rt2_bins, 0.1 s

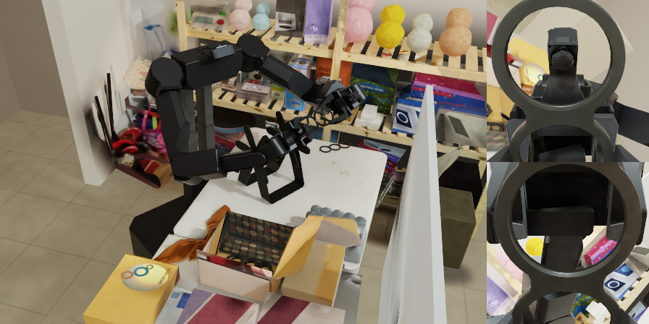R 595 98 422, 0 98 21, 70 15 -70, 50. L 634 103 463, 0 -98 -20, -70 -15 70, 54. Base. Camera 1571 -960 1233, -65 51 -56, 61 79 0

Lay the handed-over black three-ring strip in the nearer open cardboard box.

0 128 128 128 128 128 128 153 128 128 128 128 128 128 76 128 128 128
